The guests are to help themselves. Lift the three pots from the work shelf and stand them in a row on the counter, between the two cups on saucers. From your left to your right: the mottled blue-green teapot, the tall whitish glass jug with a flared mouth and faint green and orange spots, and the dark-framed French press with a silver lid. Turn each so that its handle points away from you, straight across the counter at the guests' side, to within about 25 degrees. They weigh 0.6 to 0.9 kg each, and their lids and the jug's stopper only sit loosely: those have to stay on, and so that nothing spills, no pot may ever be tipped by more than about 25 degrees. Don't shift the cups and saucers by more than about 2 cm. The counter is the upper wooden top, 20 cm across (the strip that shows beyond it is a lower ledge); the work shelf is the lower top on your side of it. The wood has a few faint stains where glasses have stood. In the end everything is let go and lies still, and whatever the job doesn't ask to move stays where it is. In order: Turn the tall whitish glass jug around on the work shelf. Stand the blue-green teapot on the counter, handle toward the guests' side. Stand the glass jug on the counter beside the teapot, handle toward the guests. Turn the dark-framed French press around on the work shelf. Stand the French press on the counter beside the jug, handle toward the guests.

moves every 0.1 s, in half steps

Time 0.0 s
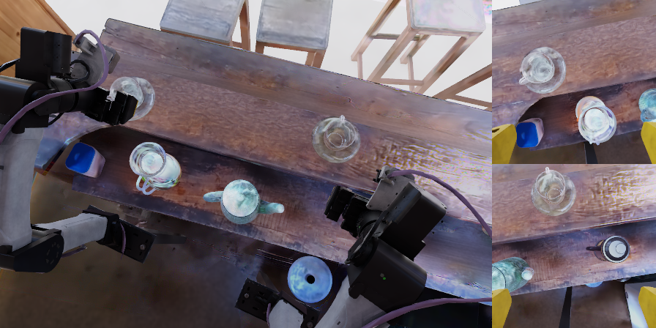C577 R558667269521587544592498461094 L429669327518589543591501458094

L499510494
L498518488
L494540469498498502500
L492552453
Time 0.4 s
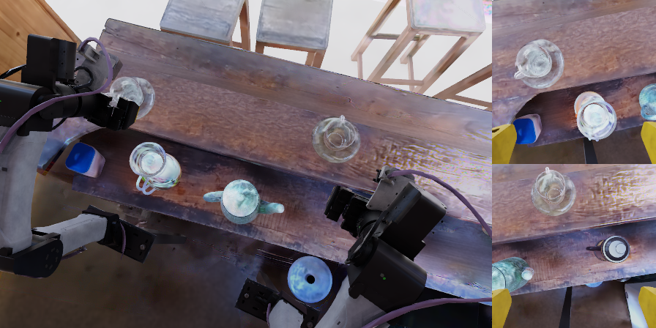C577 R558667269521587544592498461094 L428675324518590539591500458094

L489572433500498502500
L489584423498498502500
L493596420498498502488
L493602422496498503488
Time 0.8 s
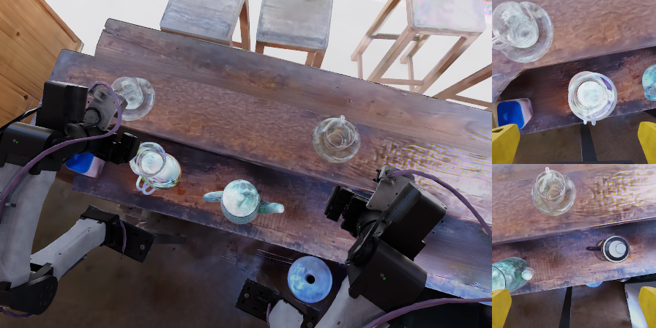C577 R558667269521587544592498461094 L426691309516592535591500458086

L494608428498498502482
L493608434500498500488
L497614448502500500489
L498616458504500497495
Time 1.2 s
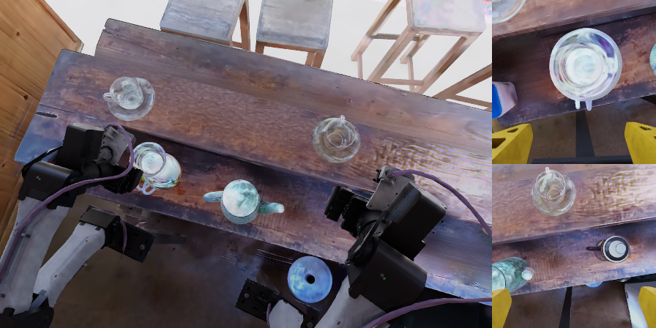C577 R558667269521587544592498461094 L425711296515594532590500457069

L502608473
L504596485504500497500
L503574495502500500500
L502556498500500500500
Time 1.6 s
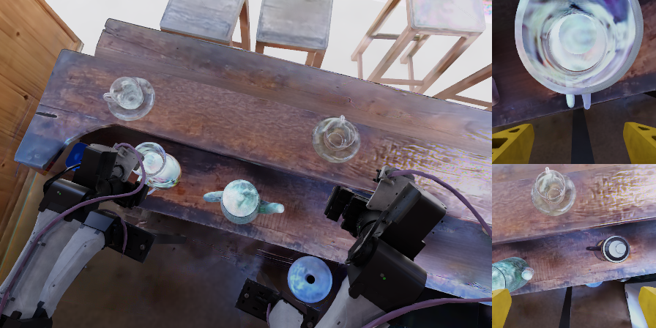C577 R558667269521587544592498461094 L424727290515595529590499455067

L503528504
L503510506
L503500508
L503500506
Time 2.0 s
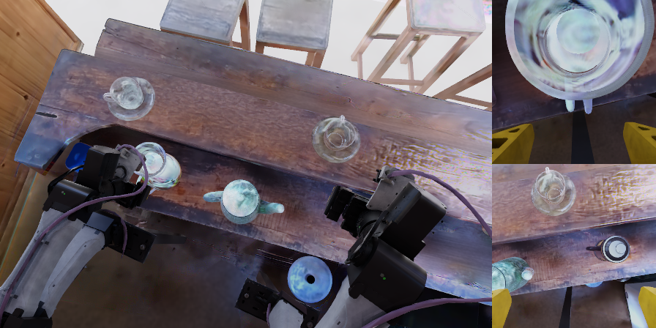C577 R558667269521587544592498461094 L425729291515594529590499455067

hold
hold
hold
hold
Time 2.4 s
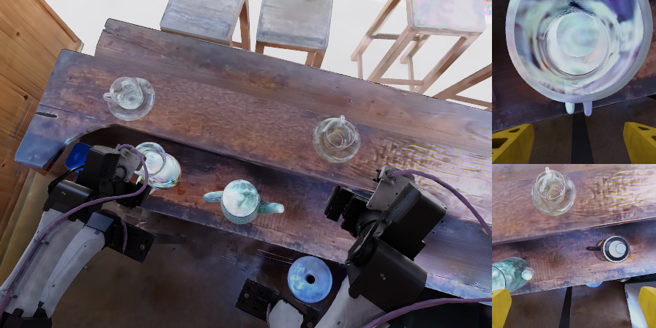C577 R558667269521587544592498461094 L425729291516594530590499456067

hold
hold
hold
L503508506504498499500
L506516511506498499500
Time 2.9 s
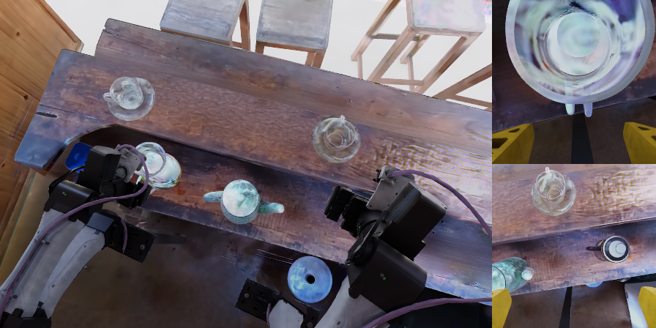C577 R558667269521587544592498461094 L425730291516594531590500456067

L506528513506498499500
L506534515506498497500
L508538515506500497500
L508540515
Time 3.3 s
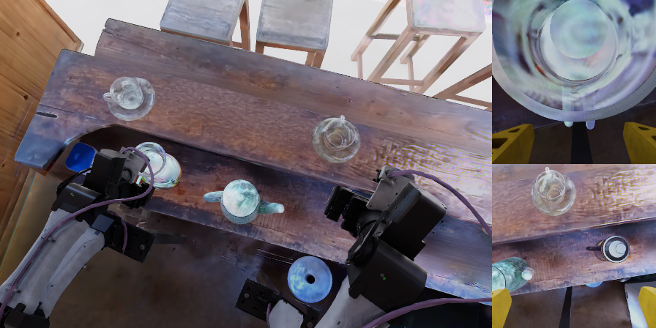C577 R558667269521587544592498461094 L425737292516593532590500456067

L508538513
L506534511502500500500
L505528509
L503524510500500500500
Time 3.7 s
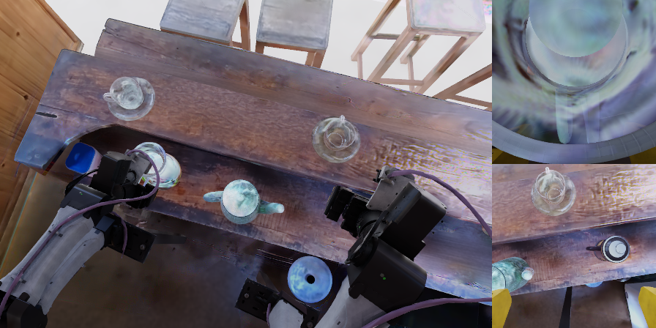C577 R558667269521587544592498461094 L426743292516594532590500456067

L503520506
L500516502498500500500
L500508502
L500504502
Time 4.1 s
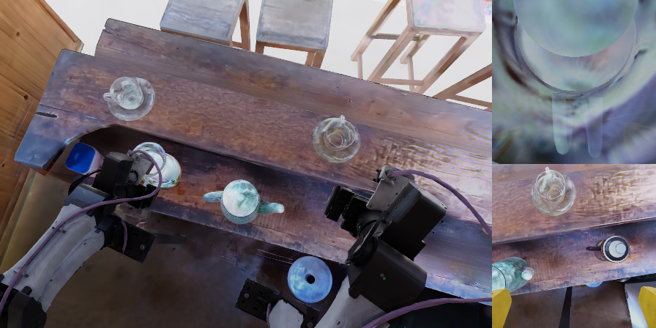C577 R558667269521587544592498461094 L426745292516594531590500456067

hold
hold
hold
hold
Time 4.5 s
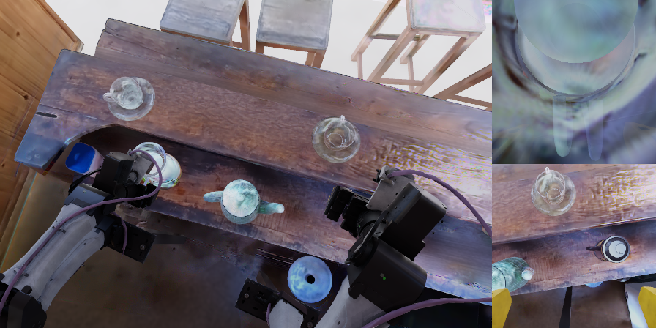C577 R558667269521587544592498461094 L426745293516594532590500456067

hold
hold
hold
hold
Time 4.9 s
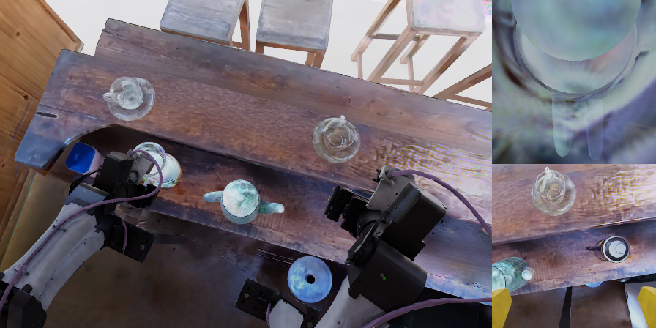C577 R558667269521587544592498461094 L426746293515594531590500456067

L500500500500500500460
L500500500500500500460
L500500500500500500460
L500500500500500500471
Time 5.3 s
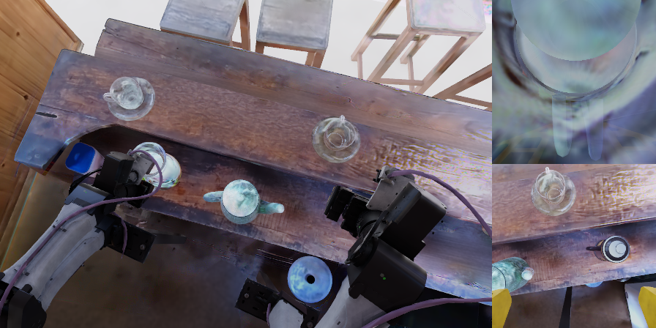C577 R558667269521587544592498461094 L426746293515594531590500456030

L500500500500500500471
L500500500500500500471
L510488517510506497490
L521474535517510494490
L521474537519524493490
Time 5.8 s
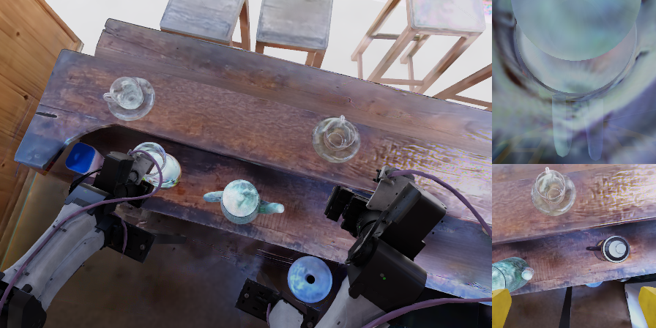C577 R558667269521587544592498461094 L426746293516594531589500455030

L520474540521534493490
L512474541519546493490
L508474541520554495490
L500476542520562497490
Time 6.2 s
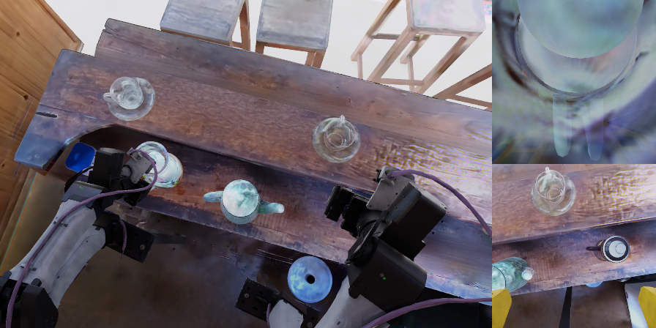C577 R558667269521587544592498461094 L425746294522593529581499442030

L494476541520566499490
L486480542520566501490
L483480541521568503490
L479482539519568504490
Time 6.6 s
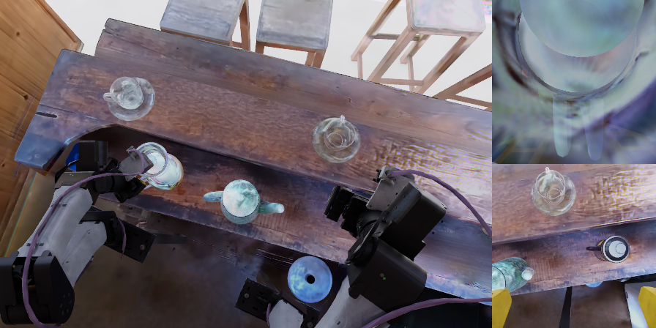C577 R558667269521587544592498461094 L422746296530593522564497423030

L477484537517568504490
L477486536517568504490
L476490532513566504490
L477490527512566502490
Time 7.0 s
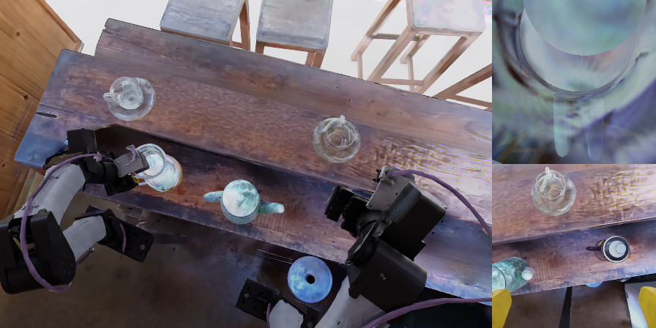C577 R558667269521587544592498461094 L419746299536592512540496408029

L477490527510566503490
L477490527510564503490
L478492529508562503490
L478492529508554503490
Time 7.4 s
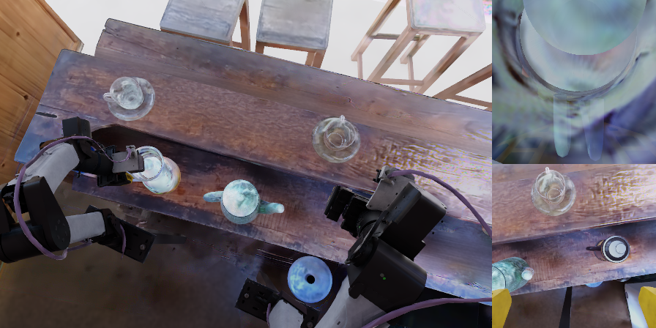C577 R558667269521587544592498461094 L416746301539592501512496401029

L476492532508548503490
L476498528507532507490
L475502524506522511490
L478502519506512511490
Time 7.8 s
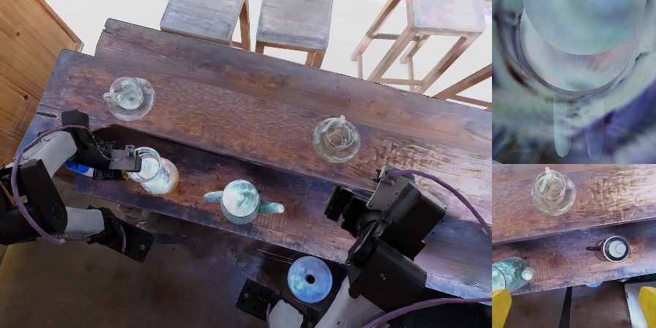C577 R558667269521587544592498461094 L415746303539592495497496400029

L480502519505508509490
L480502519507506509538
L482502519507506509538
L482500517505504509531
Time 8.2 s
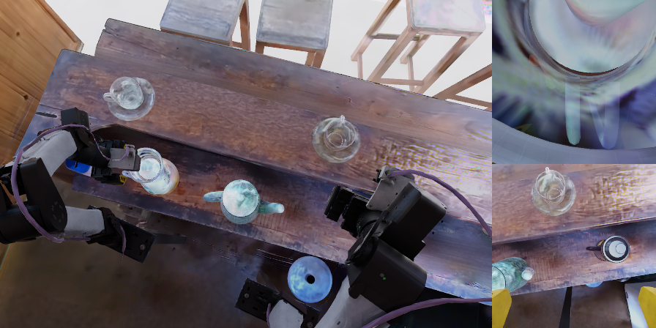C577 R558667269521587544592498461094 L413747306534594498495500400065

L493496505
L498494500
L501496496
L505496493
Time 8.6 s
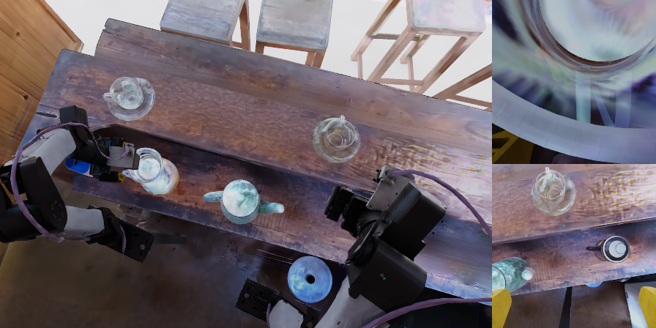C577 R558667269521587544592498461094 L412746307533595499494501400066

L505498491
L505498493
L503498495
hold
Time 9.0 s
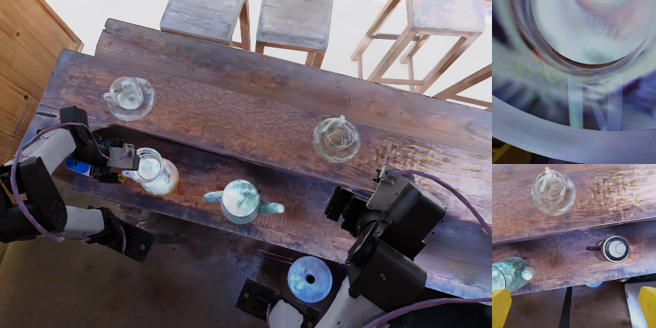C577 R558667269521587544592498461094 L412746306533594497494499400066

hold
hold
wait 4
R493508505500482500500 L501486496498500498500
R483516510500464498500 L501474490495502497500
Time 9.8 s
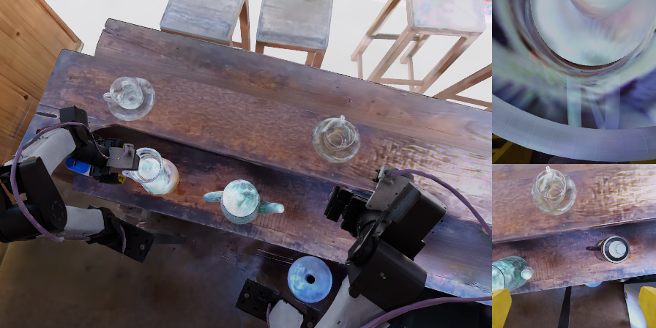C577 R558668269520587544593498464094 L412745306534594496494498400066

R474534514500440498500 L499464490
R468544515500422500500 L497458490
R463560513502410502500 L500450484496500499500
R459570512505402503500 L501444478492498499500
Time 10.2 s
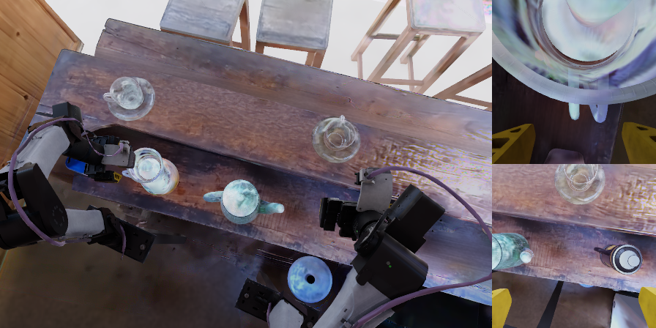C577 R555676269506589545600498490094 L411740305535594496495497400066

R455584512507398505494 L509426477492490499500
R456586514509396507494 L513410478494480501500
R456590516515394508488 L533404479498472502500
R456590516519394509491 L556404480500468502500
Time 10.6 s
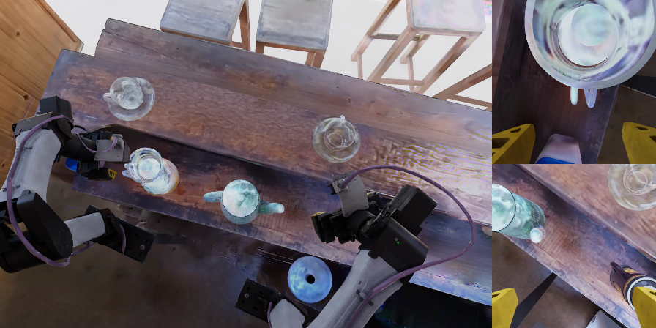C577 R549694270478590539590504543083 L413726305533594501503500400066

R454596516523396509486 L591424473502470498500
R452598519525398509490 L613440472503470494500
R442608522528406510490 L631464470502472488492
R437618527528412512494 L639482471502474484492
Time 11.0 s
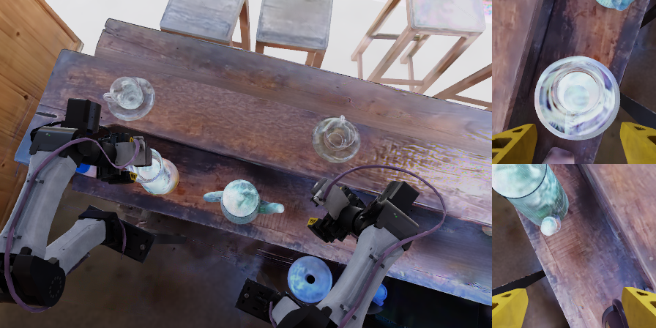C577 R544713272457586529561504579068 L432715300535593506507504400061

R427612524522432515500 L646506472503474477490
R426600520516450516500 L651516479504474473495
R435568511510468515500 L653530481506476469500
R442546502504478516500 L657536484508478469500
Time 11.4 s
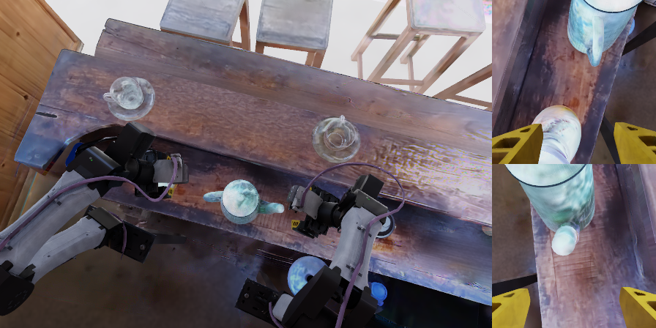C577 R534730273447582519537503593066 L455720290544590503506500400054

R462520499502488514500 L633552486507482475500
R473504498502494512500 L614560490505486481500
R481496496500498512500 L577554502507486489500
R479494495498500512500 L551546505507490493500
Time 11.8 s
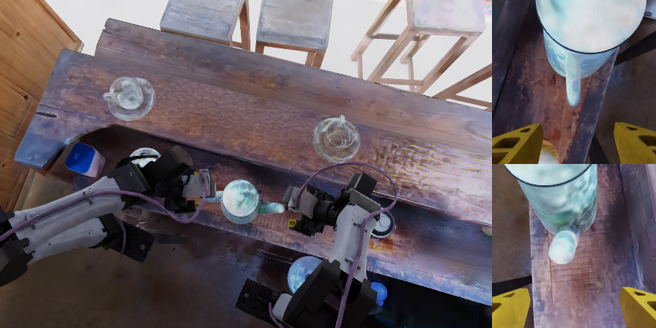C577 R532733274446582519534501594066 L468731283546589499507495400054

R479494491496500513500 L534522512511492492500
R478494489496500513500 L523508517511492492500
R480494489495500511500 L517500518511494492500
R484494488495500509500 L514500516511494492500
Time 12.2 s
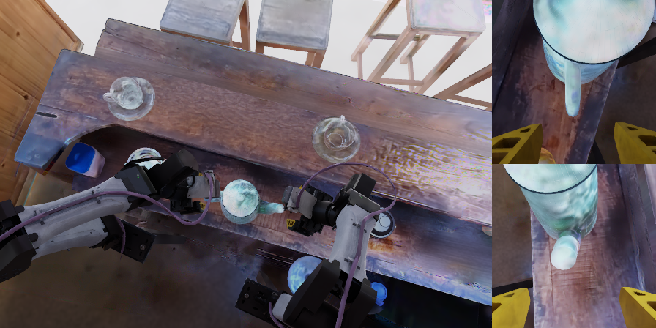C577 R531732274444580520534501594066 L471733283546589500508496400054

R489496491495500507500 L512500514509496495500
R493498493 L510502513509496495500
R497500496 L508502511507498495500
L505502507506498497500
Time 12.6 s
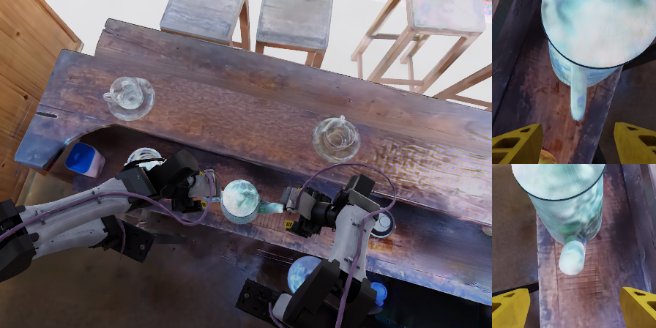C577 R529732273441579518534504594066 L471733284548588503510498401054

L505498503
L504498501
hold
hold
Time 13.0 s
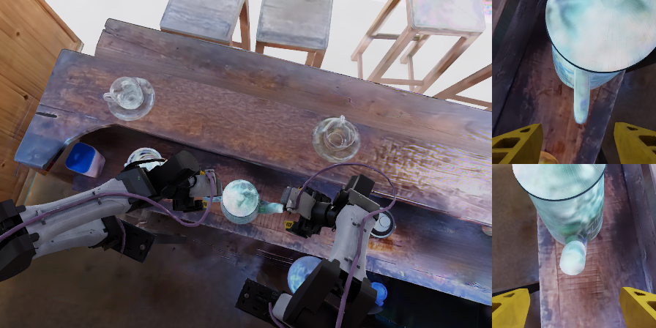C577 R529732273441579518534505594066 L472733285549587505510500401054

hold
hold
R499508508504500497500 L508504503502500498500
R496518517505502495500 L519508505503498495500
R488528518505504495500 L525518505503500495500
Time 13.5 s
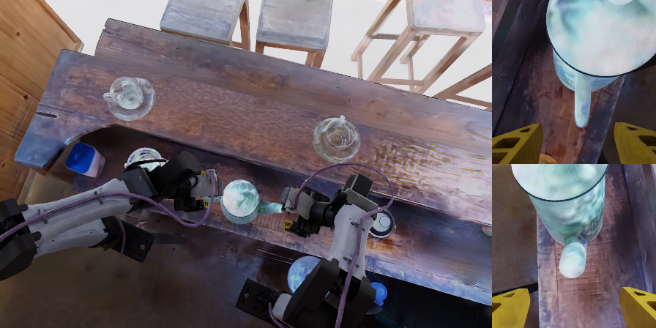C577 R529732273441579518534504594066 L473733285549587505510500401054

R484536518506506497500 L529524504
R482538519504506497500 L527528504
R483540523504506497500 L529528504
R483536523506506499500 L525528503
